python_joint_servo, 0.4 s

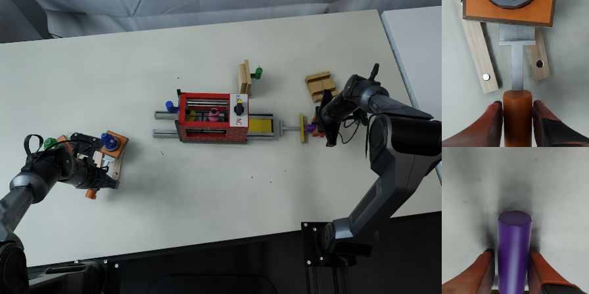R joints -15 114 -60 14 44 74, 320 -352 17, 2 14 -99, -99 17 0, 22. L joints 4 90 -37 -7 38 27, 240 272 54, 9 -6 -99, -41 -91 2, 22. Camera 6 -2 869, 32 -7 -94, -14 -99 2
right.servo_j([-0.259, 1.989, -1.039, 0.244, 0.774, 1.291])
right.gripper.move(0.022)
left.servo_j([0.077, 1.565, -0.640, -0.121, 0.658, 0.464])
left.gripper.move(0.022)

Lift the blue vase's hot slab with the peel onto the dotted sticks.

right.gripper.move(0.011)
left.servo_j([0.058, 1.494, -0.527, -0.094, 0.586, 0.238])
left.gripper.move(0.011)
